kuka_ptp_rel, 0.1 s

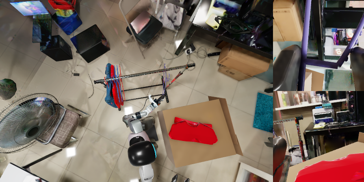R joints 17 -63 0 22 93 -18 87, 224 -274 228, 60 76 26, 80 -58 -14, 72. L joints 18 18 4 -14 -104 -26 4, 278 311 88, 87 49 -10, 10 2 99, 42. Camera 18 209 1222, 4 18 -98, 97 -23 0

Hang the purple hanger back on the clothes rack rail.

R: GRIP(72.0)
L: PTP_REL {A1 -1.13, A2 -3.48, A3 3.20, A4 0.50, A5 1.93, A6 3.19, A7 0.58}
L: GRIP(0.0)
